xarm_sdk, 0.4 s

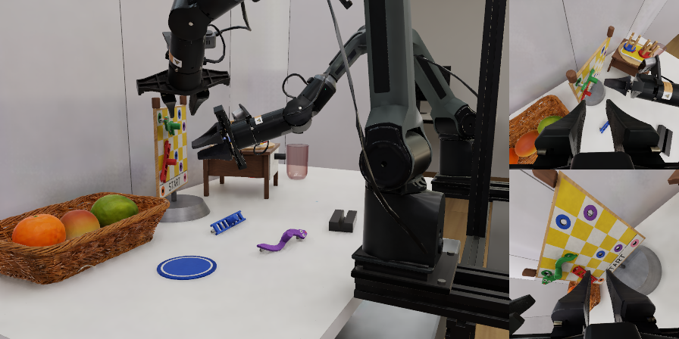R 470 59 144, 84 44 -32, -1 -57 -82, 25. L 434 164 237, 50 -53 -68, -65 -75 10, 33. Camera -123 877 282, 48 -86 -18, -87 -49 0
right.set_servo_cartesian([469.7, 58.6, 144.4, -111.3, -28.4, -51.7])
right.set_gripper_position(213)
left.set_servo_cartesian([434.1, 164.1, 237.1, 171.7, -46.3, -34.9])
left.set_gripper_position(284)

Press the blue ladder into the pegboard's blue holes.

right.set_servo_cartesian([485.9, 17.4, 163.1, -129.7, -40.1, -32.3])
right.set_gripper_position(342)
left.set_servo_cartesian([400.4, 148.0, 178.7, 172.2, -32.4, -19.3])
left.set_gripper_position(275)
